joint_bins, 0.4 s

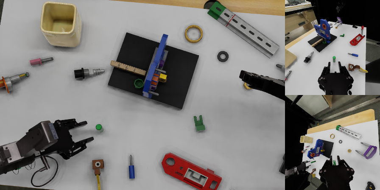R joints 2 64 -22 -112 106 40 -23, 403 -210 167, 43 49 -76, 5 -85 -52, 20. L joints -22 69 91 -102 -34 -21 1, 259 142 54, 42 -75 -50, -87 -49 0, 33. Camera 149 -7 1087, 20 2 -98, 10 -99 0

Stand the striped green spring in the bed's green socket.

121 142 128 130 87 123 174 75 128 128 128 128 128 128 128 125
